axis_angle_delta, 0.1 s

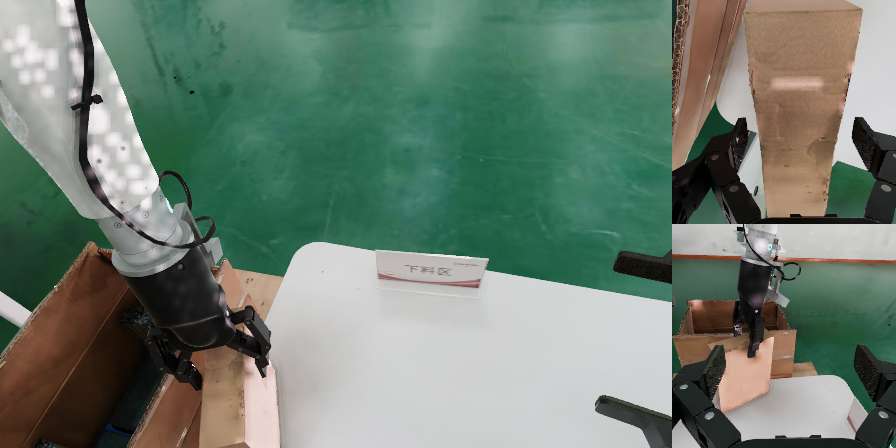R 370 -45 465, 17 98 -14, 98 -16 8, 97. L 332 298 216, -16 -8 -98, 44 -90 0, 81. Camera 215 58 724, 59 27 -76, 29 -95 -11

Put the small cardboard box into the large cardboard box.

left position: -0.1 0.3 -0.3; rotation: 0.99 0.11 0.03 0.3; gripper: 8.0
